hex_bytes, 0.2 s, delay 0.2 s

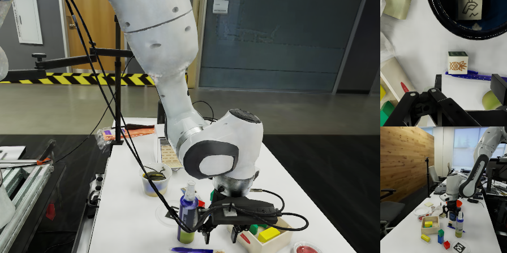R 124 529 491, -1 100 0, -99 -1 -12, 67. Camera 607, 4 41 91, 100 -9 0

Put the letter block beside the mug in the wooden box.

8037999108008008003FA
